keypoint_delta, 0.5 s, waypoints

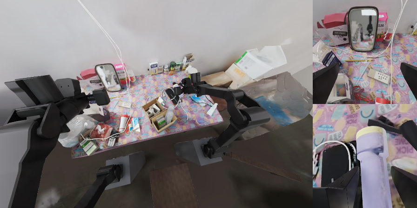R 184 602 416, -41 76 50, 91 27 33, 39. L -293 334 213, -15 61 78, 98 1 18, 86. Camera 631, -1 90 44, 100 1 0

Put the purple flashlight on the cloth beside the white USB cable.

R501472500534513510464492485 L500500500500501500500501500
